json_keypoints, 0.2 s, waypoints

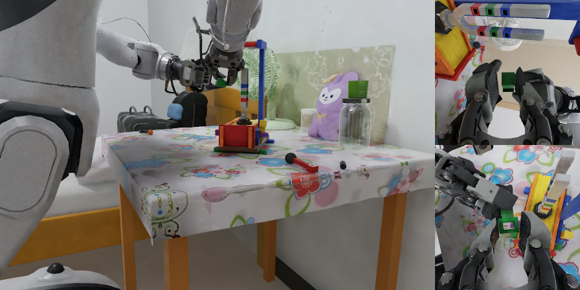R 370 9 202, 28 79 -54, 90 -41 -14, 26. L 380 44 189, 65 -72 -25, 15 -19 97, 16. Camera -22 -813 207, 41 89 -20, 91 -42 0
{"right": {"points": [337.0, -86.0, 267.0, 349.8, 18.4, 204.9, 390.8, -0.5, 198.4]}, "left": {"points": [301.7, 130.4, 218.8, 382.5, 40.6, 207.0, 376.9, 47.6, 171.7]}}

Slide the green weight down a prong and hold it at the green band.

{"right": {"points": [337.8, -85.7, 267.4, 345.7, 20.8, 205.9, 396.0, -2.2, 198.0]}, "left": {"points": [300.3, 129.5, 218.8, 379.7, 40.3, 201.9, 376.1, 44.9, 178.3]}}
